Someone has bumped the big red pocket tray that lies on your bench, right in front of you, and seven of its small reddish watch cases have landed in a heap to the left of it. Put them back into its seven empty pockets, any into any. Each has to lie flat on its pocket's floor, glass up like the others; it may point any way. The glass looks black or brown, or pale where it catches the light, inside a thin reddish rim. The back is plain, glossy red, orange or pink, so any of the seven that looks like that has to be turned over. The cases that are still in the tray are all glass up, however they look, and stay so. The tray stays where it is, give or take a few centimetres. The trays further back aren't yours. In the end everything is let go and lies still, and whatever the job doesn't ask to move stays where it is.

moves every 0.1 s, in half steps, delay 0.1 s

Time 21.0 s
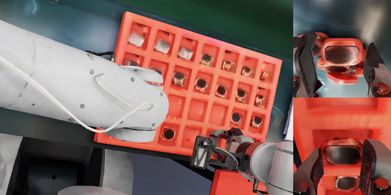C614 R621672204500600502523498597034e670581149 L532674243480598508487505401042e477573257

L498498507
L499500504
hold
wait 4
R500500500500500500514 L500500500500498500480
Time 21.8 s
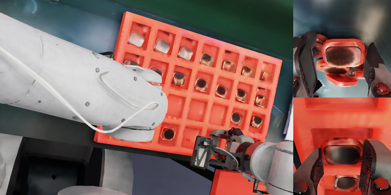C614 R622672204500600502523498597034e671580149 L532674244480598508487506401042e478571257

R500500500498500501505 L500498500500500500480
R500498500 L500498500500500500488
R498494501 L500498500500500500488e515482509
R496484501 L500492500500500500488e517474510
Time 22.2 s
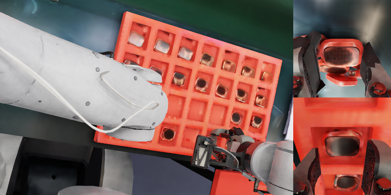C614 R622672204500600501523499597039e671580149 L532674244480598508487506401035e479570258

R499474502 L501486502
R501470504 L505470497
R503472503 L511454493
R501472502 L539450492498502492490
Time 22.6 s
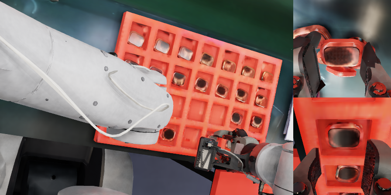C614 R622667204500600501523499597039e672578149 L533669243479597508487506401035e481566259

R501470502 L561452488494504487490e523464510
R501470502 L578468483493508483490e535476507
R503470503 L585484486493510481490
R503472503 L584500480491508482490
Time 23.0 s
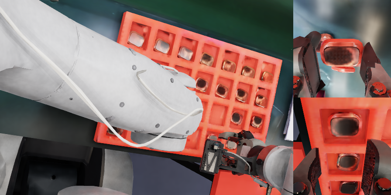C614 R622661204500600501523499597039e673574150 L550662240492600504481503402035e486563260

R501472504 L585510477491506482490
R501470502 L567514480494504485490
R501470502e508476506 L552514484495504489490
R503474503 L532510489496504493490
